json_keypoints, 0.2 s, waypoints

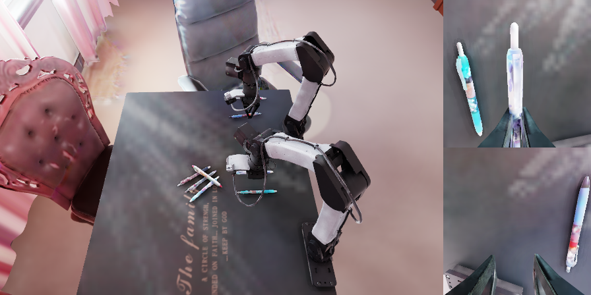R 188 -314 92, 0 30 -95, 10 -95 -30, 37. L 191 -46 70, 2 -18 -98, 1 -98 18, 10. Camera 316 455 948, -1 -57 -82, -100 2 0
{"right": {"points": [188.7, -349.9, 206.2, 185.3, -286.6, 100.3, 191.3, -341.0, 83.1]}, "left": {"points": [187.9, -24.4, 188.4, 191.0, -60.6, 73.1, 190.7, -31.4, 67.7]}}

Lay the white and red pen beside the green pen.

{"right": {"points": [195.5, -367.8, 199.9, 191.1, -321.3, 85.6, 197.6, -378.1, 76.9]}, "left": {"points": [179.9, 2.2, 178.3, 182.0, -18.0, 59.4, 181.9, 6.1, 57.7]}}
